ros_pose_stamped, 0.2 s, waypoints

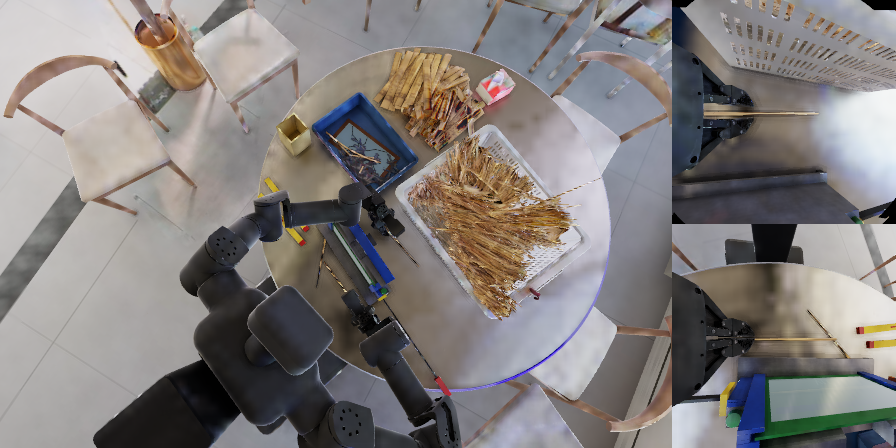R 231 -84 47, 1 30 -95, 100 -4 0, 5. L 507 65 23, 11 -40 -91, -99 -1 -12, 23. Camera 182 -24 1450, 13 16 -98, 78 -62 0
right_pose: {position: {x: 0.2310, y: -0.0836, z: 0.0469}, orientation: {x: -0.714, y: -0.684, z: -0.109, w: 0.106}}
right_gripper: {position: 0.0045}
left_pose: {position: {x: 0.5074, y: 0.0654, z: 0.0233}, orientation: {x: 0.685, y: -0.696, z: 0.185, w: 0.103}}
left_gripper: {position: 0.0231}

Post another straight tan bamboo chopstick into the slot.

right_pose: {position: {x: 0.2305, y: -0.0836, z: 0.0471}, orientation: {x: -0.714, y: -0.683, z: -0.108, w: 0.106}}
right_gripper: {position: 0.0000}
left_pose: {position: {x: 0.5057, y: 0.0639, z: 0.0178}, orientation: {x: 0.689, y: -0.692, z: 0.185, w: 0.111}}
left_gripper: {position: 0.0000}
